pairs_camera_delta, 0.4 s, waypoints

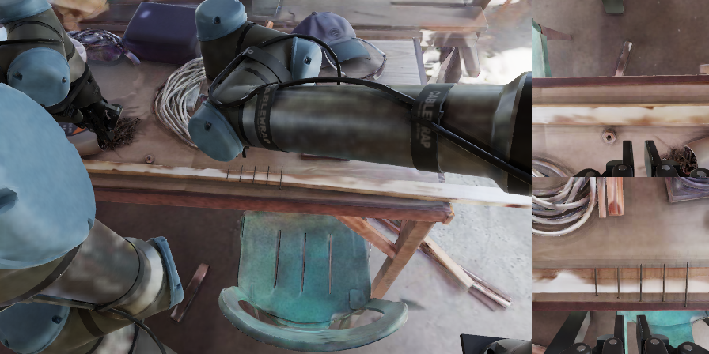R -54 -57 797, 6 57 82, 99 6 -11, 13. L -352 -93 821, 5 56 82, -99 -6 10, 13. Camera 759, -5 -56 -82

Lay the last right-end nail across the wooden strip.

R: position x=+4 y=+0 z=-10 rotation rx=+0.1 ry=+0.0 rz=+0.3 grip=+1 | L: position x=+0 y=+0 z=+0 rotation rx=+0.1 ry=+0.1 rz=+0.2 grip=+1
